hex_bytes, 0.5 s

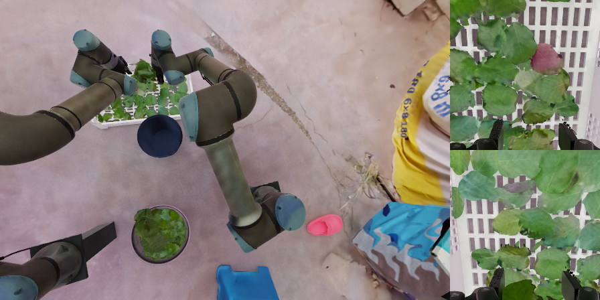R -194 990 528, -20 98 2, 17 5 -98, 55. L -334 986 505, 19 98 9, -17 -6 98, 55. Camera 1195, 17 98 13, 99 -17 0

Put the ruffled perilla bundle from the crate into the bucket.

7FB91D7007E17FD8075FF7A56E471180D8037FE5E8
